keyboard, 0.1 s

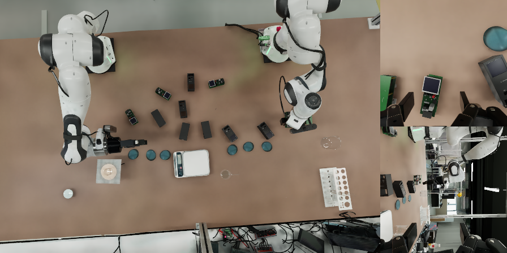R -208 1240 61, 99 0 10, 0 -100 0, 69. L 551 1423 177, 10 99 -12, -98 7 -19, 70. Camera 1525, 0 99 11, 100 0 0

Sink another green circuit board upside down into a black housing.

R> x1 L> d2 w3 i1 e1
